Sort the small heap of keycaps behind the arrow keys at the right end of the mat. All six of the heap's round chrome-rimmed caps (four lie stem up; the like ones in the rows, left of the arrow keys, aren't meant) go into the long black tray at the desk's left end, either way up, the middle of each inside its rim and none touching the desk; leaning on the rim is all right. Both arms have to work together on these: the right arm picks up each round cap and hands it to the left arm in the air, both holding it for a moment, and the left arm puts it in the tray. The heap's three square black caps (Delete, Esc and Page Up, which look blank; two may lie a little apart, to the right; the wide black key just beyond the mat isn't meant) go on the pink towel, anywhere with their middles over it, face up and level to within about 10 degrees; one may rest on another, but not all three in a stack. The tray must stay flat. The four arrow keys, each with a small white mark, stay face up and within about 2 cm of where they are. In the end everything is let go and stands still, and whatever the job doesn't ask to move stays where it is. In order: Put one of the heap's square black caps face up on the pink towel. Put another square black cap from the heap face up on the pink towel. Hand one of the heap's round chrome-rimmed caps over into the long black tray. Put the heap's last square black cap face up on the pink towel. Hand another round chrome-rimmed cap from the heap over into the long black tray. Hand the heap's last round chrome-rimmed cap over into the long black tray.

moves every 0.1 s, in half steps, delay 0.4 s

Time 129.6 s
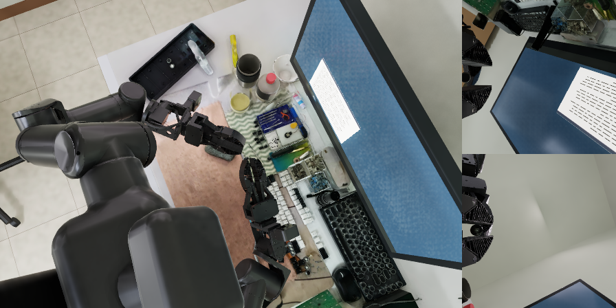C577 R511723297475470592587536535015e497709167 L509730306594503466519412543025e392686300

hold
L502496490
L504494482
L506492477
L508492477
L506494483
L505496489
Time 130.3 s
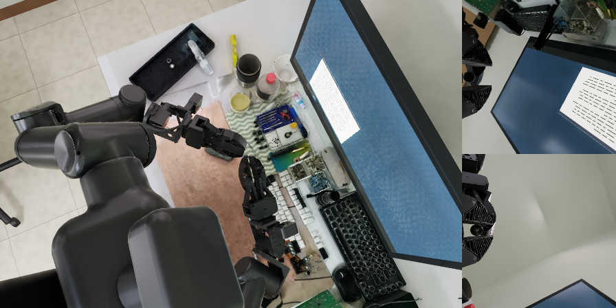C577 R511724298475470592587536535015e497709168 L509730305594504466519412543025e392686299

L503500495
hold
hold
hold
L500500500499500502474
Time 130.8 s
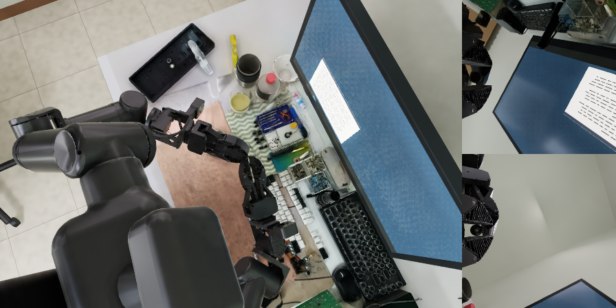C577 R511724298475470592587536535015e497709168 L511728300594503466519412543025e391686296

L500500500499500502474
L498500499500502500483
L499502497500502500487
L499502497500500500487
L499502497500500500486
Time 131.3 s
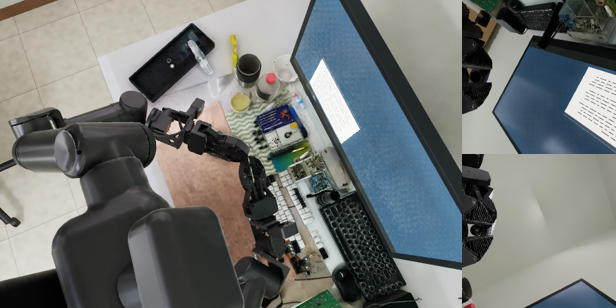C577 R511724298475470592587536535015e497709168 L511728300594503466519412543017e391686296

hold
hold
hold
hold
R500498500502502501514
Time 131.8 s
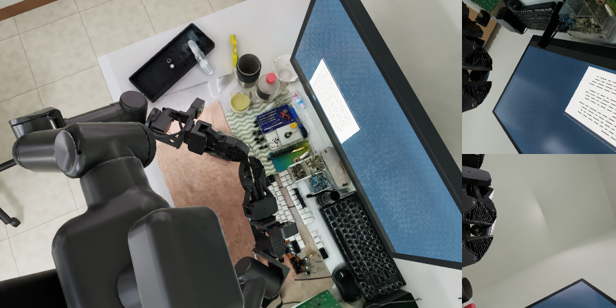C577 R511724298475471592587536535015e497709168 L511728300594503466519412543014e391686296

R500498500502502501508
R499498502500500500506
R498504499e515498496 L501498507
R505500485e521496483 L492504523
R510496474 L482510538
R527510451497500497500 L460528567506496507490
R539526434494500495500 L441540590513494515490
R551552418479498488500 L423550605527488532490
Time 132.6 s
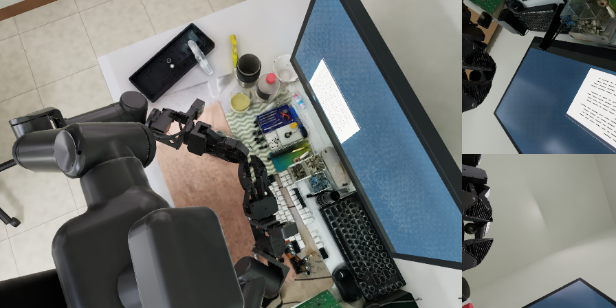C577 R512723298476470592587536534022e498709167 L510728300594504465519412543014e391685297

R555562413469498481500 L414552610537484544490
R560566413464498477500 L410548608540482547490
R556566416463496476500 L409546610543482551490
R556568416461496475500 L411544607543482551490
R558568417463496476500 L414542606544484549490
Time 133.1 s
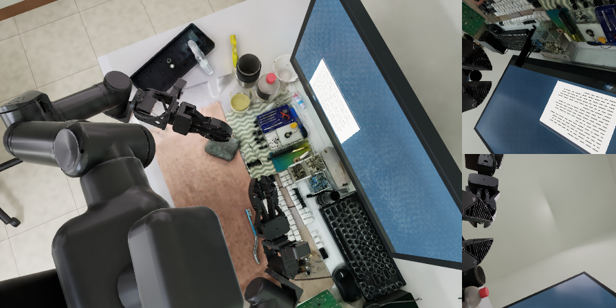C577 R520730283473481594589534532022e504705155 L497738319593523472532411533014e387679302

R558570417463496476500 L416544605544484549490
R558570417463498476500 L418542605542482548490
R558570417463498474500e520464467 L422542603543482546490
R556570418463496476500e516470474 L424542602543484546490
R556570418462496478500 L431544598543484546490
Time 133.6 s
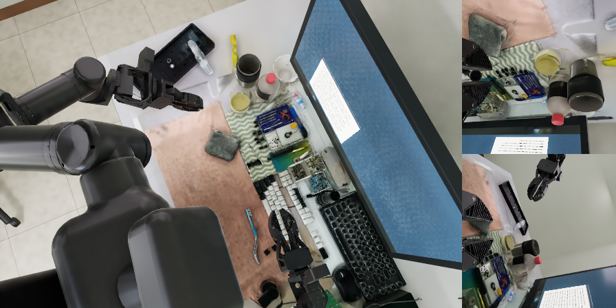C577 R534748261470519593594524525022e515694138 L473752347573569504568427508014e379667296

R556570416463496476500 L431546598543482546490
R558570417463498474500 L432550594541482545490
R554574417463498476500 L432554594538482546490
R549570423471498482500 L437564588532486537490
R547564431477498487500 L444570584527490528490
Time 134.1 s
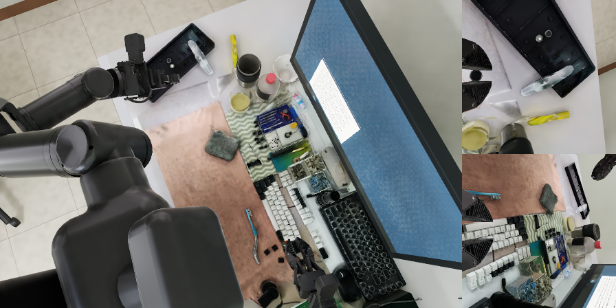C577 R549767240475556579597511523022e521686132 L450765375532584544594465499014e381671292

R537556444485500493500 L459576556512494517490
R526544463495500497500 L483574532504496506490
R512534479 L495552515
R503524493 L503534503
R497512501 L504514500
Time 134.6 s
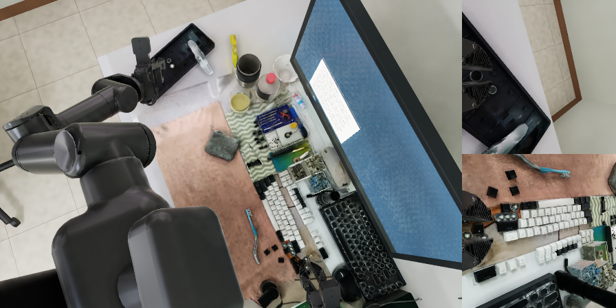C577 R562784221485578561597500523022e524683131 L432780398497572570600499505014e391686296

R498504499 L504504500
hold
hold
hold
hold
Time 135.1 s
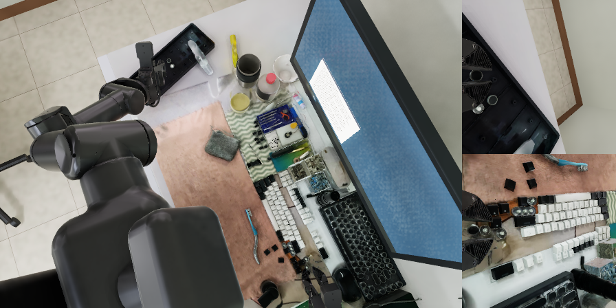C577 R564791217486579560597500523022e524685134 L430790401494571570600501507014e398691299

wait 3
R500506500 L500506500
R500512500 L500512500
R499512502 L500512500
R499510502 L502512501
R499512502 L502514501
R499512502 L500514500499500497490
R498514504 L500514500
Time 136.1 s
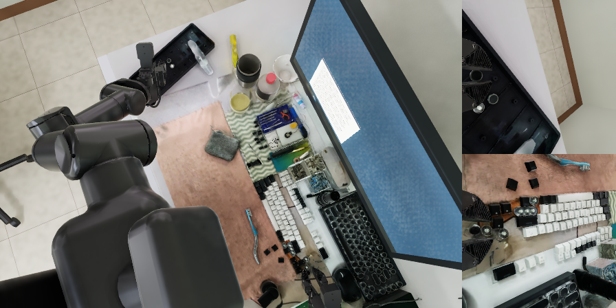C577 R564792217486579560597500523022e525686134 L430791401495571571600501507014e399692299

R498514504 L497514501
R498508504 L500510500
R499506502 L500506500
R499504502 L500504500
R498504504
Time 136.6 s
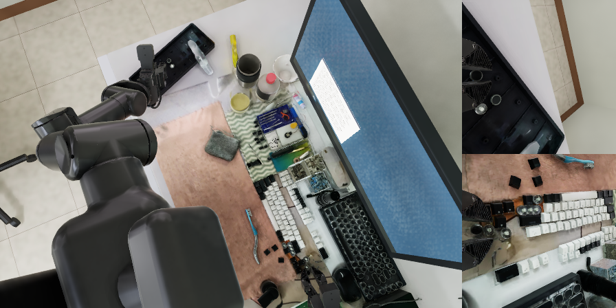C577 R564795217486579560597500523022e524688136 L430794401496571570600500506014e401693299

R498502504
R498500504
hold
hold
hold
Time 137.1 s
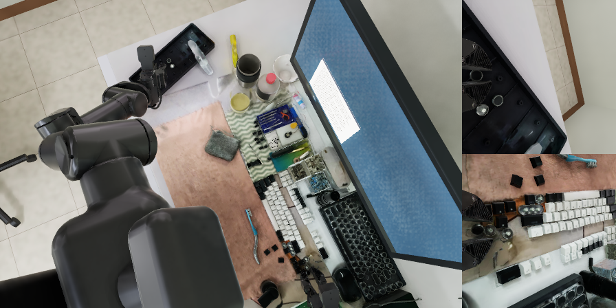C577 R564796217486579560597500523022e524688137 L430796401496571570600500507014e402694300

R499500502500500500478 L502500501500500500514
R499500502500500500478 L500500500500500500513
R499500502500500500486 L500500500500500500510
R500500500500500500486
R500500500500500500486
hold
R499494497 L500482500
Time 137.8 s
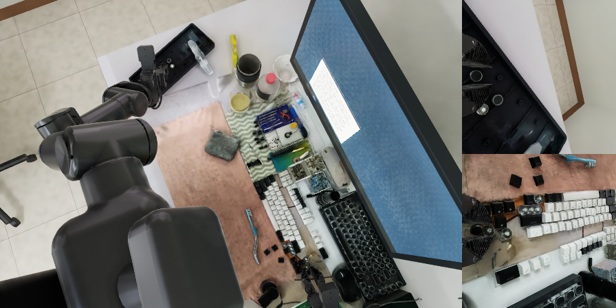C577 R564796217486579560597500523015e524688137 L430796401496571570600500507023e402694300

R500486496 L500462500
R501472494 L516430481497502497500
R500462496 L533406462493504490500
R484438526505500503490 L557408434479510473500
R465420552512500508490 L568418415467516461500
R449412578526500514490 L571426409464518455500
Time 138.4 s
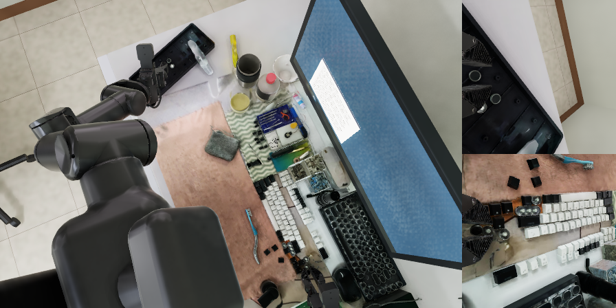C577 R564794217486579560597500523015e524687136 L431791400496572570600499507025e398691298

R443414586535502520490 L571432407461518451500
R438420586539504525490 L572438406460518453500
R436420591541504526490 L571438407460518453500
R434424591540504527490 L577440405461518451500
R435422593541504526490e458546529 L574444406460518453500
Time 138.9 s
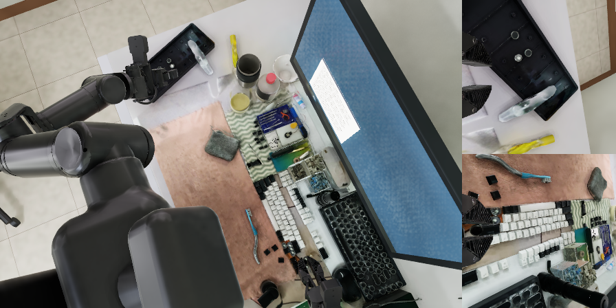C577 R557776229481569570597505523015e523683131 L448771380528583548595468500025e384677293

R438424592541504526490e454552538 L576448403458518452500
R438424592542504528490 L577448405458518452500
R440426591541504526490 L579450400458518452500
R438428592541504526490 L582448399458518452500
R435428593540504527490 L585448396456518451500
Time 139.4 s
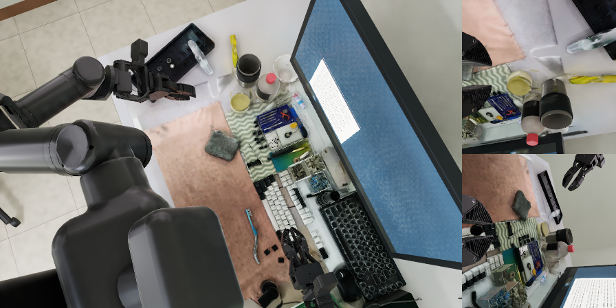C577 R542758250472537588596517523015e517690134 L467757356566574513574433505025e379669295

R435428593540504527490 L587446397455518449500
R436432591535504525490 L585448398463516456500
R439440589530504521490 L583450402470514464500
R450456574518502513490 L568454419480508476500
R458470562507500508490 L553464434490504489500
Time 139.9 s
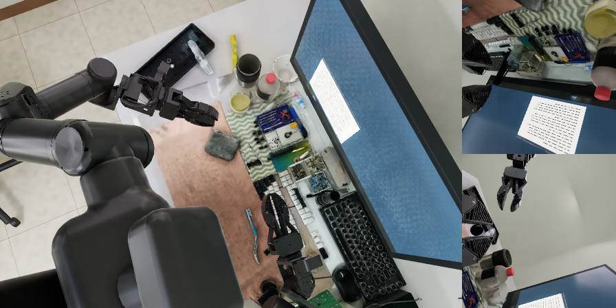C577 R525735277472491595591530530015e505703150 L490741328592530476536411529025e385675303

R475490539 L532476455
R484500526 L519482469
R495506511 L507492485
R500502504 L501496494
hold
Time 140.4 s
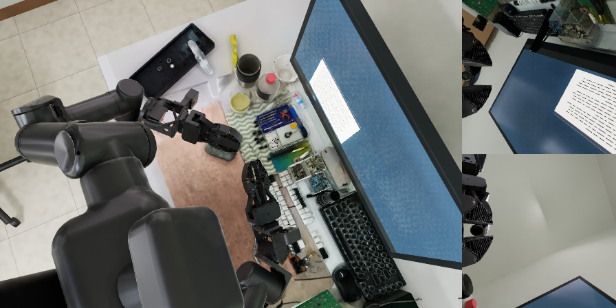C577 R513723296476471592587536534015e496709166 L507731308594504466519412543025e392685302

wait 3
L507494490
L511490481
L514486474
L514488474
L511490481
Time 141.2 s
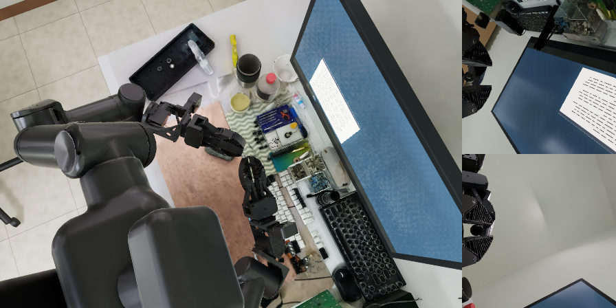C577 R511724298476470592587536534015e495710168 L508730305594504465519412543025e392685300

L508494488
L503496495
L502498496
hold
hold
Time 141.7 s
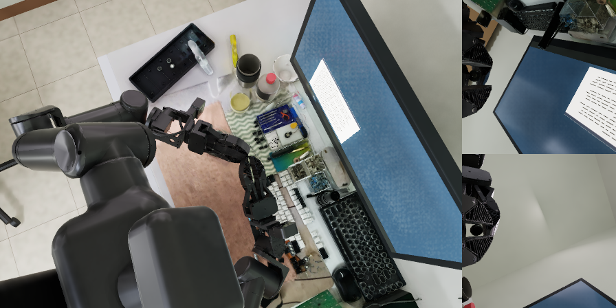C577 R511724298476470592587536534015e495710168 L511727300594503465519412543025e391685297

L500500500500500500475
L500500500500500500475
L500498500500500500483
L502498501500500500486
L500498500500500500486
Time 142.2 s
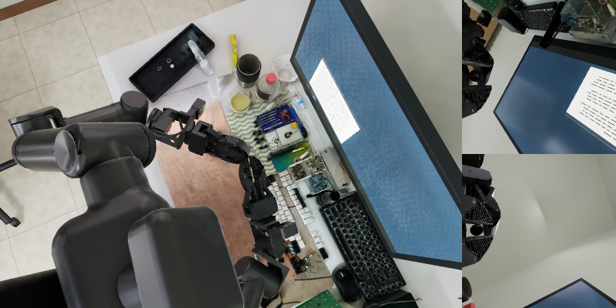C577 R511724298476470592587536534015e495710168 L511727299594503465519412543021e391685296

L500498500500500500486
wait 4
R498500499500500500514
R498500499500500500511
R498500499500500500509
hold
R506496487e522496486 L491508516
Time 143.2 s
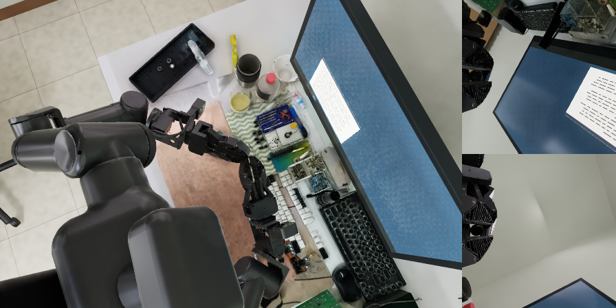C577 R511724298476470592587536534015e496709168 L512727299594504465519412543015e391685296

R511494476e528494473 L481516531
R526508457497500497500 L460532563507496508490
R538520442493502497500 L444544584513494515490
R553544428478510494500 L425556600525488531490
R556560422465516495500 L416560606537484544490
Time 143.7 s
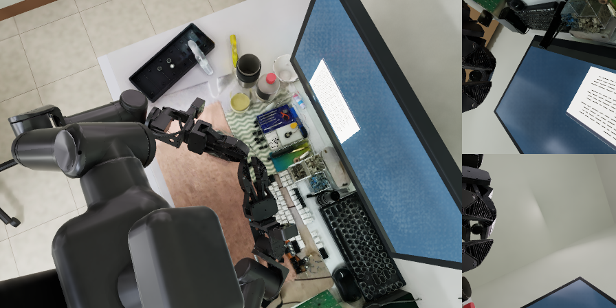C577 R512723297477470593587537534024e497709165 L510727301594503465519412544015e390684297

R554568421459518494500 L412554605541484550490
R551566422458518491500 L412552605543482551490
R553568423456520491500 L413552603545482551490
R552568425455520492500 L415550602543482551490
R552568425455518492500 L417546603543482551490
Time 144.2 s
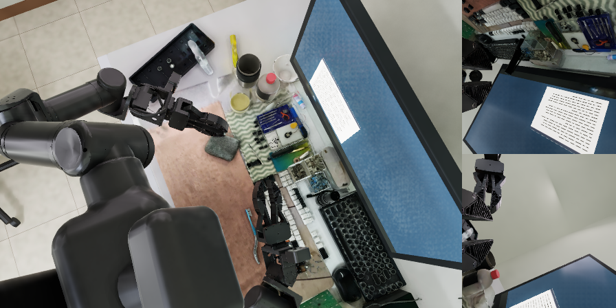C577 R523732283482485597590538522024e502704152 L496738321593527475534411530015e385676301

R551568427456518491500e502464457 L418548601544482549490
R553568428456520491500e500472467 L422548598544482549490
R553568428457520493500 L424548597542482548490
R555568428457518493500 L432548594540482547490
R557568429457520493500 L432550594540482547490
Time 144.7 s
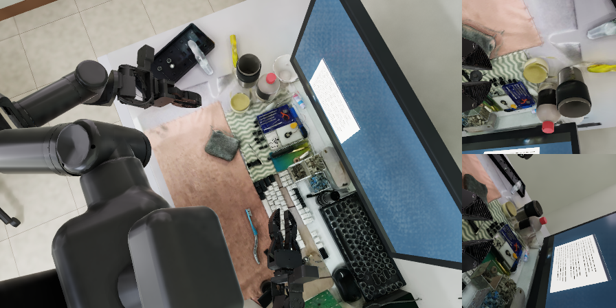C577 R539753262503530595594532487025e506692132 L471754351566574512574433505015e379667294

R558566432458520491500 L433554592540482547490
R558568432456518491500 L429560591542482548490
R553562443468514494500 L439568580533486537490
R547556451478510496500e499520522 L444578573522488528490e555556534
R535552457486508498500e495516515 L460578552512492517490e549544532
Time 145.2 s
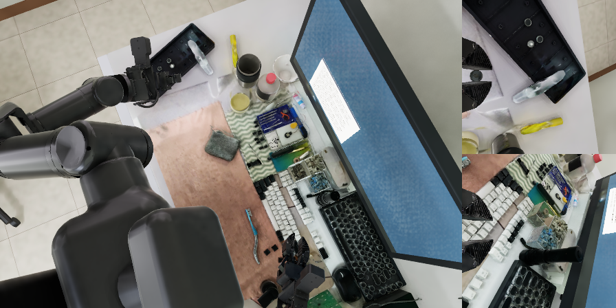C577 R551770244521562576591517461025e508688128 L452766375528583548595469499015e381674291

R526540472496504500500 L479572530504498506490
R513528486 L493554510
R506520496 L498534504
R500508504 L504514502
L501506498
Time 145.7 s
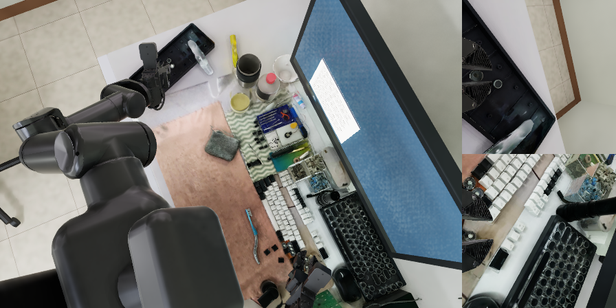C577 R564787229532578553585500448025e509691132 L436784396496571570600499506015e394688296

hold
hold
hold
hold
hold
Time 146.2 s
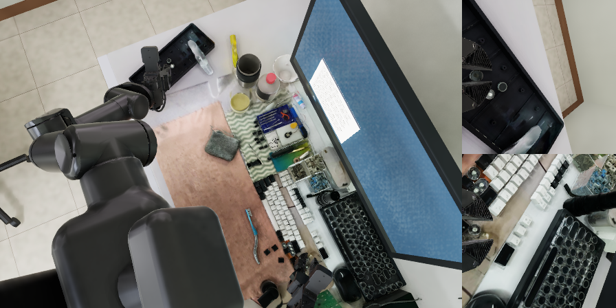C577 R565791227532579553585500448025e509692133 L435790396496571570600500506015e398691298

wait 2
R500506500 L500508500
R500512500 L500512500
R499512502 L500512500
R499510502 L500512500
R500510500 L500514500
R500512500 L498514499
R500514500 L500514500
R500514500 L500514500
R499510497 L501510498
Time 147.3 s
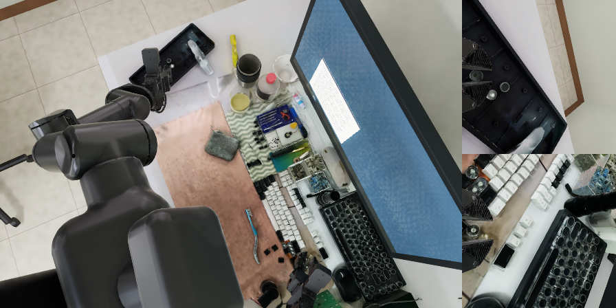C577 R565793228532579553585500448025e509693134 L435792397496571570600500506015e399693298

R500506500 L500506500
R500504500 L500506500
L500504500
hold
hold
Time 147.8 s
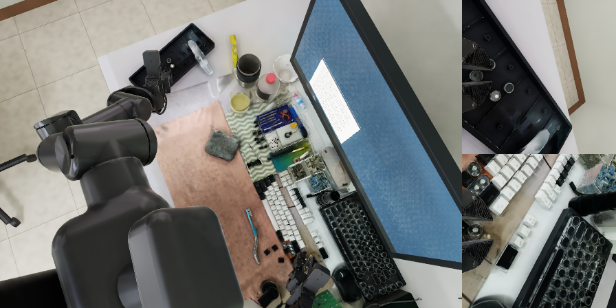C577 R565796228532579553585500448025e508694136 L435795396496571570600500506015e401694298

hold
R500500500500500500475 L500500500500500500514
R500500500500500500475 L500500500500500500512
R500500500500500500483 L500500500500500500510
R500500500500500500484
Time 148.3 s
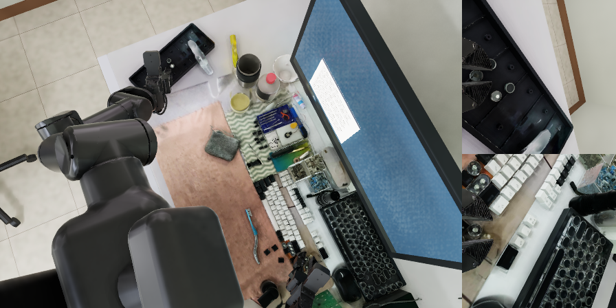C577 R565796228532579553585500448025e508694136 L435796396496571570600500506015e402694298

R500500500500500500484
R500500500500500500484
R502492501 L500482500
R504486502 L500464500
R504472500 L514432484497502497500
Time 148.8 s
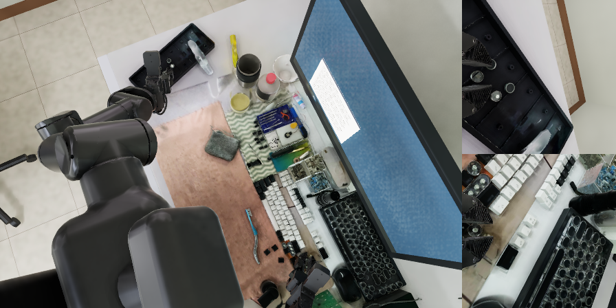C577 R565796228532579553585500448016e509694136 L435796396496571570600500506025e401694298

R503464497 L526410468493502490500
R484442519504498500490 L549408441481510474500
R466424540511494501490 L561418420469514462500
R449414562529486504490 L565426411463518456500
R441414570541482506490 L570430411461520451500
R435420569545480508490 L568434410461518451500
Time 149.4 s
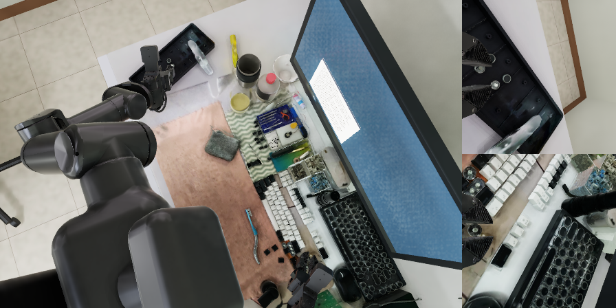C577 R565790229532578554586501448016e509692133 L440783391502575566600493505025e393687295

R432422572547478508490 L566438409460518453500
R433426573547478508490 L571442409458520452500
R433430575546478510490e469528525 L570444411458518452500
R433428577548478511490e467538538 L568446410460518453500
R440426578549480509490 L570448405458518452500
